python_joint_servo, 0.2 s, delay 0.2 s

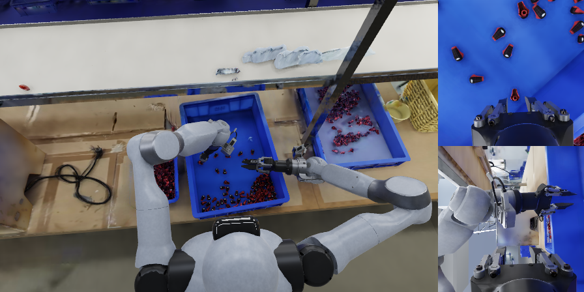R joints -139 -23 68 102 140 -34 -55, 400 -95 247, 16 99 -1, -1 0 -100, 41. L joints 127 89 -65 -80 -41 18 54, 521 76 72, 8 25 -97, -80 59 9, 31. Camera -35 32 1252, 47 -3 -88, -9 -100 -2
right.servo_j([-2.419, -0.403, 1.189, 1.784, 2.450, -0.602, -0.968])
right.gripper.move(0.041)
left.servo_j([2.216, 1.555, -1.132, -1.391, -0.713, 0.314, 0.948])
left.gripper.move(0.031)

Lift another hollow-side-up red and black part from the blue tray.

right.gripper.move(0.042)
left.servo_j([2.239, 1.524, -1.172, -1.392, -0.600, 0.317, 0.994])
